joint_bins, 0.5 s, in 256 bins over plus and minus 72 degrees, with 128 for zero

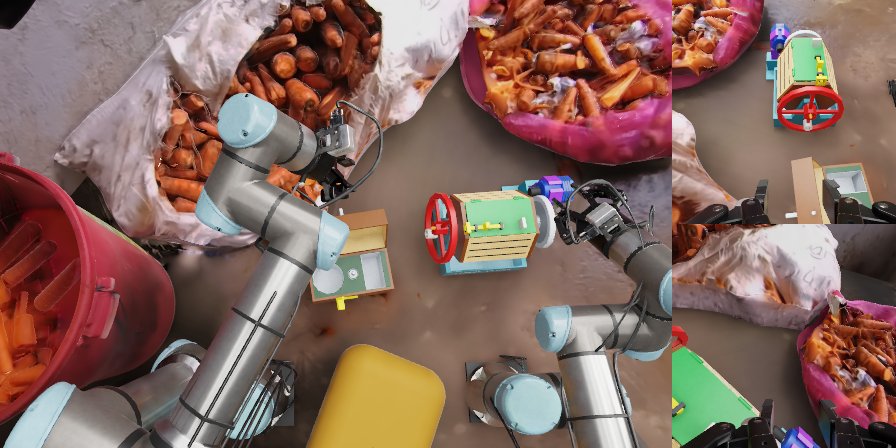R joints -89 -57 -136 -30 100 -222, 414 -374 335, 72 18 -67, 56 -72 41, 41. L joints 61 -99 98 -106 -115 -127, 441 75 397, 3 -50 -86, -100 -7 0, 48. Camera 136 112 1256, 24 -1 -97, -2 -100 1

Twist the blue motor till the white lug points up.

104 89 129 148 152 43 118 128 128 128 128 128 128 140
